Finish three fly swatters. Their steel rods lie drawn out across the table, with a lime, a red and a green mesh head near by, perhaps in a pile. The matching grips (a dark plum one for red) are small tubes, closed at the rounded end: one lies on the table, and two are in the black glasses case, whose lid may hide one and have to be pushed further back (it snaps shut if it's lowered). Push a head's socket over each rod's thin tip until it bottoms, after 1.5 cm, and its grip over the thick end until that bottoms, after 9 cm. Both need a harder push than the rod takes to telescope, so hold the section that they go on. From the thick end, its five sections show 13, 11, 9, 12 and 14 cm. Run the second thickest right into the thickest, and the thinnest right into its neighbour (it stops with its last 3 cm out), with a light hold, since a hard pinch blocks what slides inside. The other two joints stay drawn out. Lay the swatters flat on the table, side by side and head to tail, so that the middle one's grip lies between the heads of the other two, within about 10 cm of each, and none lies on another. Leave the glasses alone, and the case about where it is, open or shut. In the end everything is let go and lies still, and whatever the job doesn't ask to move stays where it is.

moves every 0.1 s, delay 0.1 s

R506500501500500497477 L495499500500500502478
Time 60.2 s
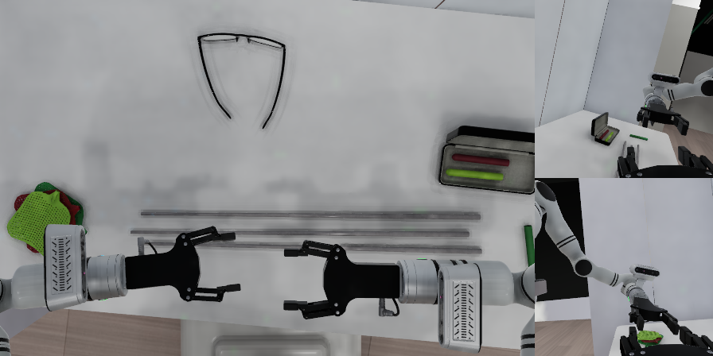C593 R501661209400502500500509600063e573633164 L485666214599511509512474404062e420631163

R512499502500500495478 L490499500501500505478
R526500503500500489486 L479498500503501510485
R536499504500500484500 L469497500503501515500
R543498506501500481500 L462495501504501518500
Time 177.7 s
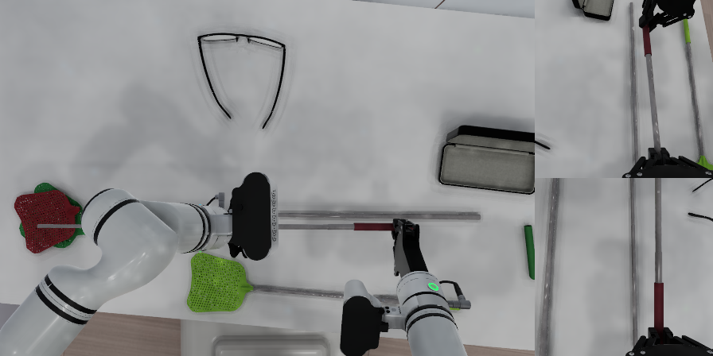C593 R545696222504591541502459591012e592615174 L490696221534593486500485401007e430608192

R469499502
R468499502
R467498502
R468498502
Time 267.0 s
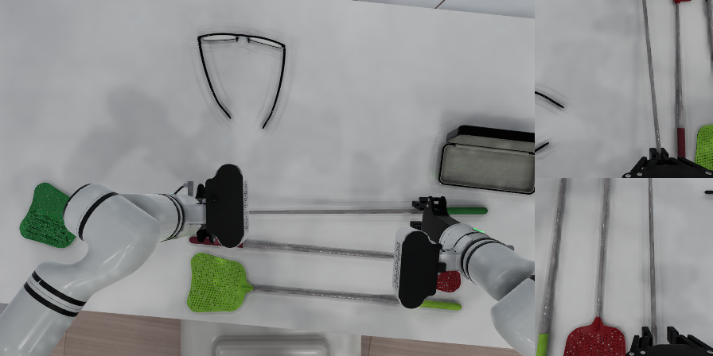C593 R553704226489598516504485599028e596606176 L475703226523597490501490401004e428609191

R444493501508499501500
R442493500508498501500e473525506
R441493500508498501500e468527505
R441494499508500502500
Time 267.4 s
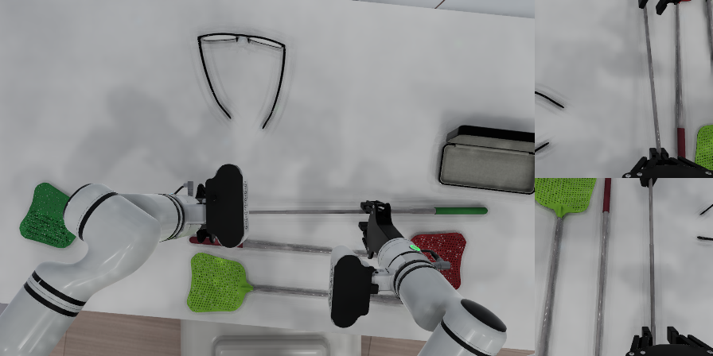C593 R531701226487595527505473596028e588613179 L475703226523597490501490401004e428609191

R441493499509499502500
R441492499508499502500
R440492500508499502500
R446495500508499501500
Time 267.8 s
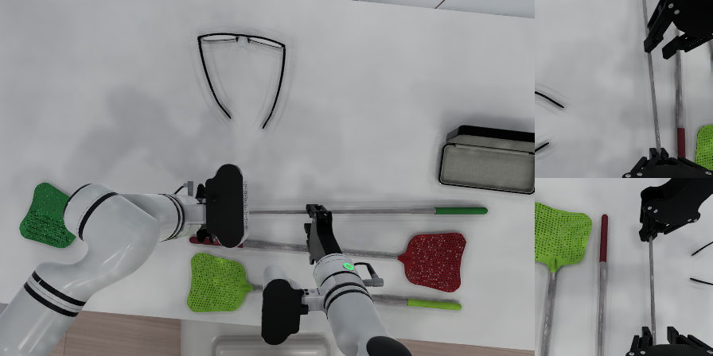C593 R509699225485591538507462592028e573621181 L475703226523597490501490401004e428609191

R451497500507499501500
R465502502504499501500
R477506503
R487509505e488489512
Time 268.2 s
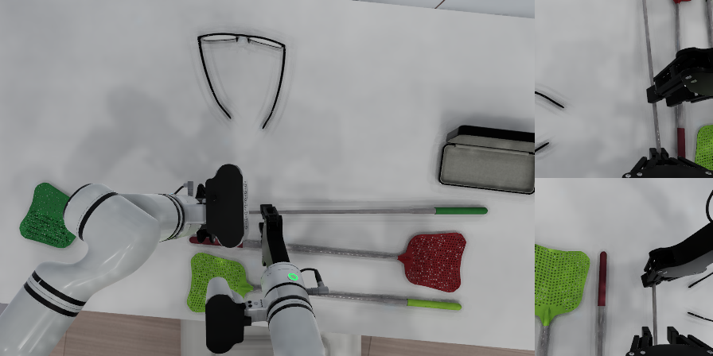C593 R493699226484588545507455589028e559624182 L475703226523597490501490401004e428609191

R488509505e490486514
R493505506
R496504503
R497502499
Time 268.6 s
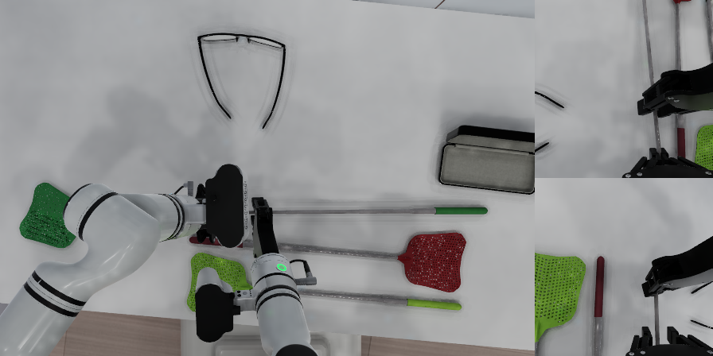C593 R490702228484587546507455589028e555621185 L475703226523597490501490401004e428609191

R497501498e498495505
R498500499e499495505
hold
hold
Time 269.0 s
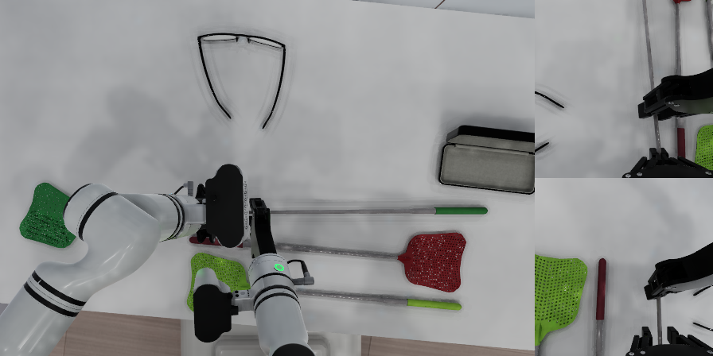C593 R489702228483588545507455589028e554620185 L475703226523597490501490401004e428609191

hold
hold
R500499499500500500472
R500499499500500500472
R500499500500500500484
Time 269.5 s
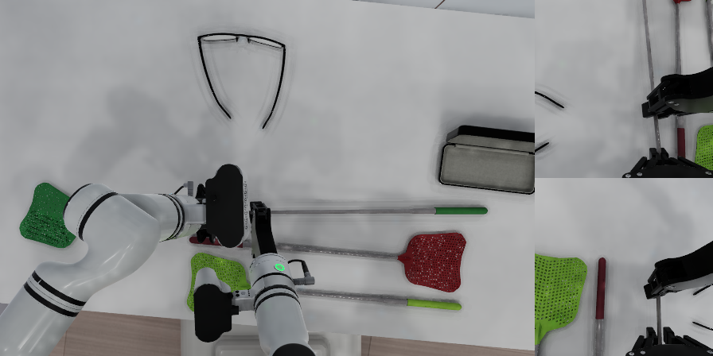C593 R489702228483588545507455589010e554620186 L475703226523597490501490401004e428609191

R500500500e499495504
Re499495504
hold
hold
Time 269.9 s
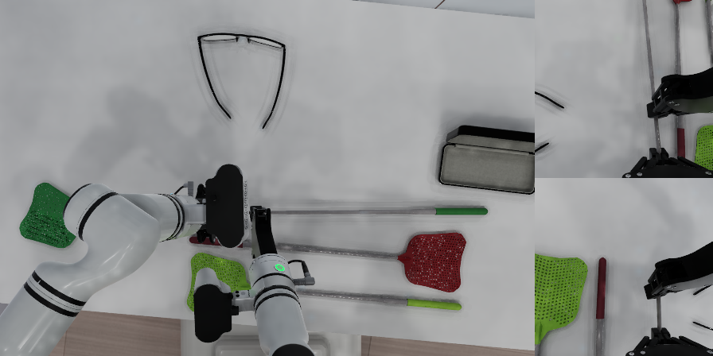C593 R489702227483588545507455589004e554619186 L475703226523597490501490401004e428609191

hold
L499501500500500500516
L499501500500500500516
L500500500500500500513
hold
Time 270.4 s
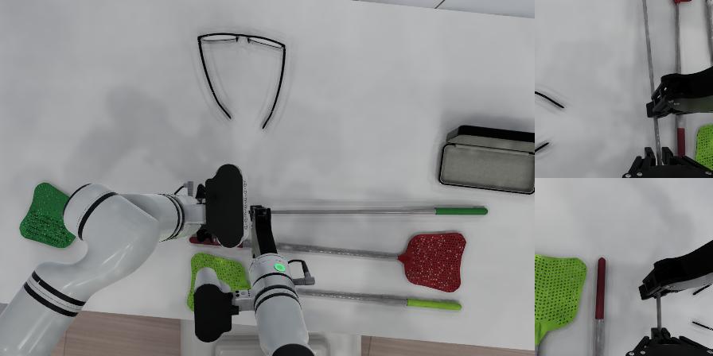C593 R489702228483588545507455589004e554619187 L475703226523597490501490401018e428609191

hold
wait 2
L496498501
L492496501
L484491501
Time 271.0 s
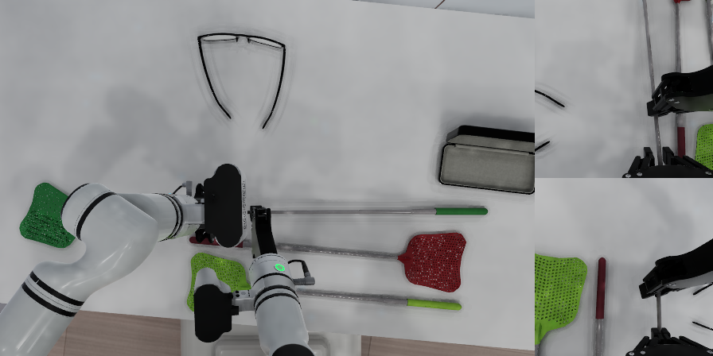C593 R489702228483588545507455589004e554619187 L474703226523597490501490401019e427608191

L478487501
L468488501500502500500
L462491500501504500500
L453498497501506499500
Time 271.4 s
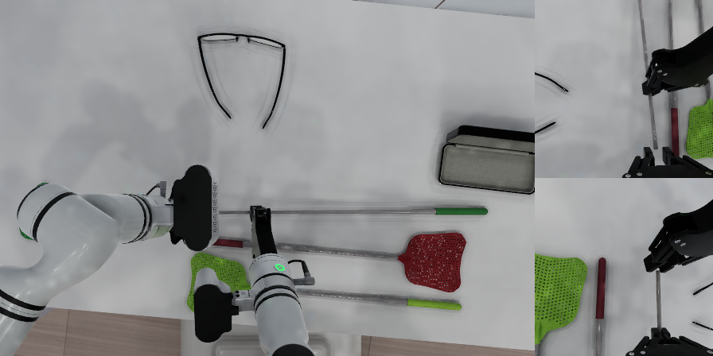C593 R489702228483588545507455589004e554619187 L464698226523597490498490400019e419607189

L448502495502509499500
L443505494502510499500
L444505494502511498500
L443506494502510499500
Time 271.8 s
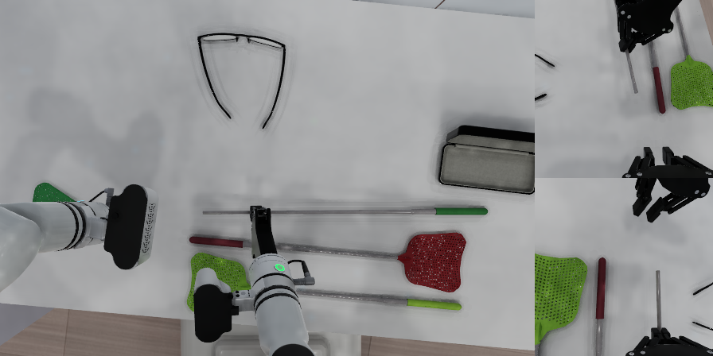C593 R489702228483588545507455589004e554619187 L444699223523597490482494402019e407606183

L444506493502509499500
L445505494502510498500
L444505494502510498500
L456507495502507499500
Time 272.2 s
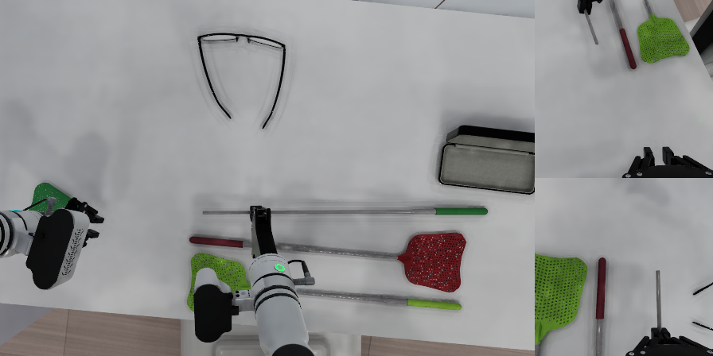C593 R489702228483588545507455589004e554619187 L421702220523597489464498407019e400604178

L467509495501505499500
L484508498
L496506500
L504503502
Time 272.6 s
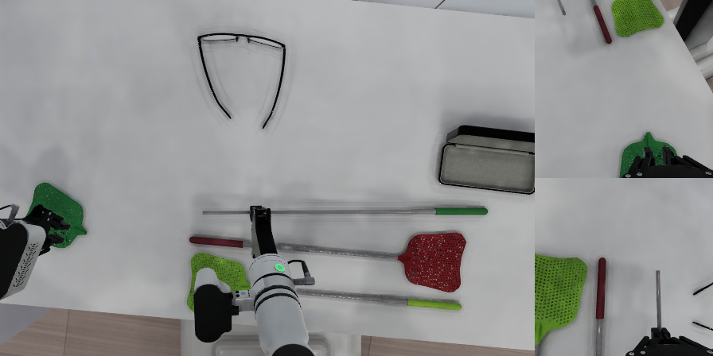C593 R489702228483588545507455589004e554619187 L408705218523597489459499409019e399604178

L503501500
L503500500
L502500500
hold
